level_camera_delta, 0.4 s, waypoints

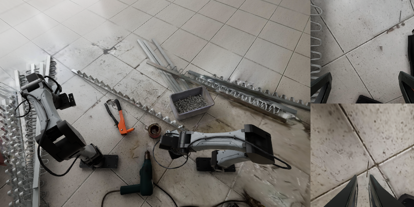R 109 867 207, -3 99 12, 93 -1 37, 20. L -469 718 393, -10 97 22, 91 0 41, 98. Camera 911, 0 87 50, 100 0 0

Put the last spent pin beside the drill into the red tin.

R509516499505512502502 L500500500500500500501
